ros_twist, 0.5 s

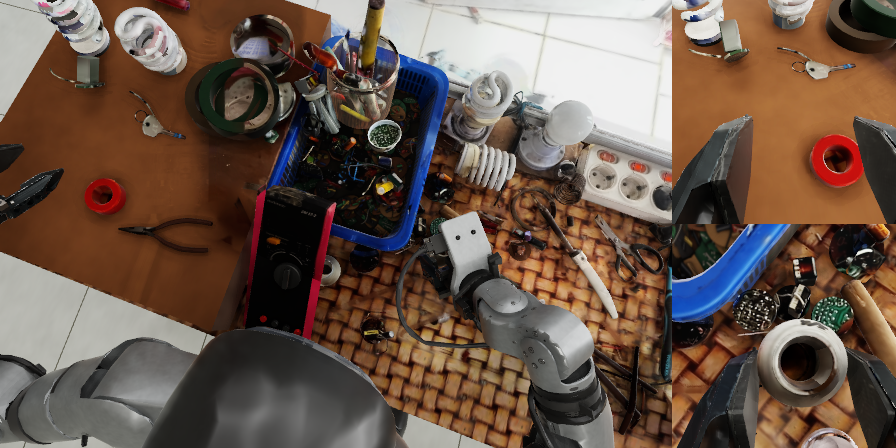R 262 -92 65, 43 42 -80, 69 -73 -2, 46. L 147 403 200, 85 -10 -52, -11 -99 1, 55. Camera 112 6 689, 20 8 -98, 38 -92 0

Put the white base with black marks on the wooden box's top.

right_twist: {linear: {x: -0.030, y: 0.089, z: 0.174}, angular: {x: 0.21, y: -0.08, z: 0.60}}
right_gripper: {position: 0.033}
left_twist: {linear: {x: 0.000, y: 0.000, z: 0.000}, angular: {x: 0.00, y: 0.00, z: 0.00}}
left_gripper: {position: 0.056}
